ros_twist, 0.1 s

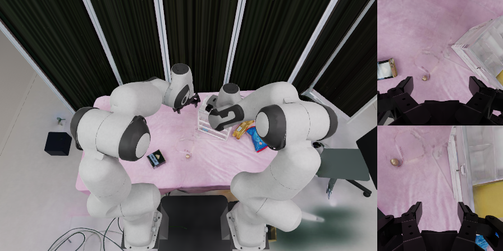R 472 -140 266, 5 7 -100, 83 -56 0, 54. L 505 31 366, 9 -5 -99, 37 -92 8, 85. Camera -181 -4 1350, 51 2 -86, 0 -100 -3

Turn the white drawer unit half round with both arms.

right_twist: {linear: {x: 0.077, y: -0.042, z: 0.018}, angular: {x: -0.01, y: 0.10, z: 0.09}}
right_gripper: {position: 0.054}
left_twist: {linear: {x: 0.035, y: -0.045, z: -0.024}, angular: {x: -0.08, y: 0.02, z: 0.52}}
left_gripper: {position: 0.085}
